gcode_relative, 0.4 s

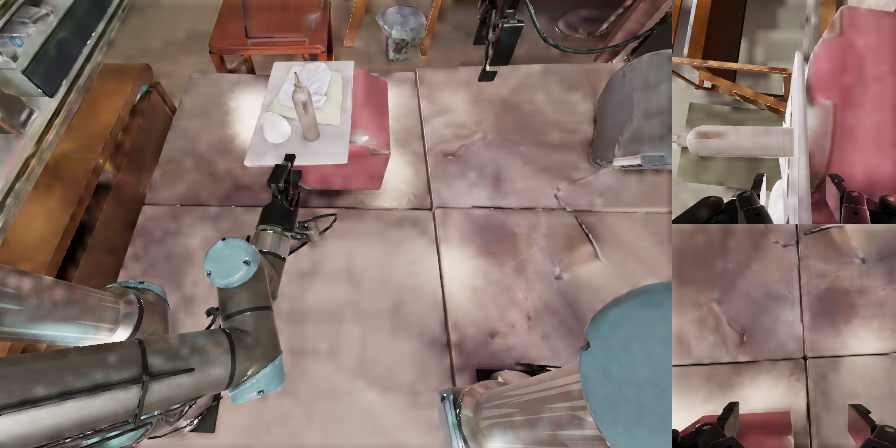R 549 -223 412, 0 -10 -100, -100 7 -1, 88. L 472 124 215, 99 -14 2, 1 -11 -99, 54. Camera 74 2 754, 43 4 -90, 3 -100 -2

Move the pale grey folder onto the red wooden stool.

T1 G91 G1 X0.0 Y0.0 Z0.0 A0.0 B0.0 C0.0 S87.6
T2 G91 G1 X1.3 Y1.0 Z-0.1 A0.0 B-0.2 C0.2 S54.1
